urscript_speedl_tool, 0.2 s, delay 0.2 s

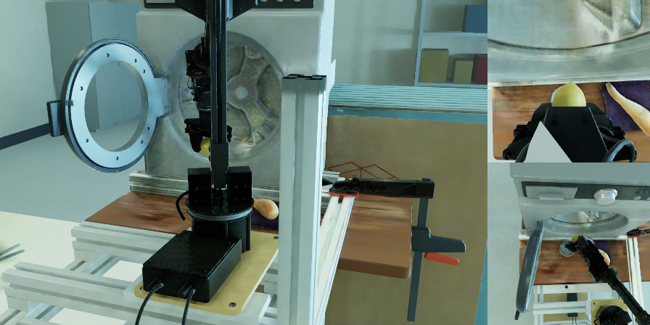R -69 261 961, 2 93 36, 93 11 -35, 37. Camera 392, 0 29 96, 100 0 0

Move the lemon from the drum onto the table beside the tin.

speedl(in_tool([-0.120, 0.003, 0.080, 0.02, -0.20, -0.40]), a=5)
rq_move(255)
